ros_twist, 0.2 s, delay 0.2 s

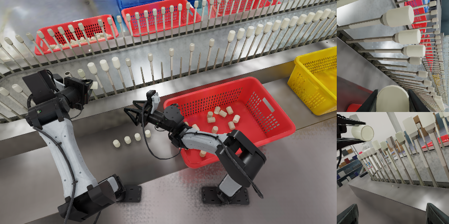R 286 162 280, 40 91 13, 84 -30 -44, 65. L 313 303 377, 86 -18 -47, 41 -30 86, 28. Camera -116 -4 874, 54 3 -84, 2 -100 -2

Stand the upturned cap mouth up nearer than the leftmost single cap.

right_twist: {linear: {x: -0.004, y: 0.024, z: 0.057}, angular: {x: 0.24, y: -0.03, z: 0.53}}
right_gripper: {position: 0.066}
left_twist: {linear: {x: -0.070, y: -0.061, z: 0.013}, angular: {x: -0.57, y: -0.16, z: 0.07}}
left_gripper: {position: 0.023}
